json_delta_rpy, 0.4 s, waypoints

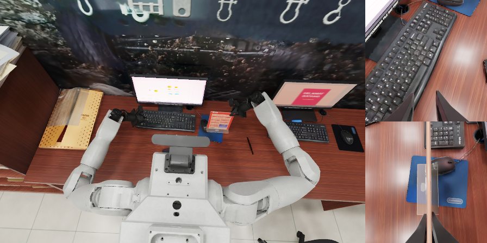R 574 -309 258, 0 55 -84, 100 -5 -3, 5. L 559 247 179, 29 -70 -65, -92 -38 0, 25. Camera -116 -2 1331, 50 0 -86, 3 -100 2

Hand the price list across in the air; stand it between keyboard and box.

{"right": {"position": {"x": -13.9, "y": 150.8, "z": 5.0}, "rotation": {"roll": 0.8, "pitch": -0.9, "yaw": 3.3}, "grip": 0.00}, "left": {"position": {"x": -15.2, "y": -56.4, "z": 56.1}, "rotation": {"roll": 1.3, "pitch": 0.2, "yaw": -11.3}, "grip": 0.48}}
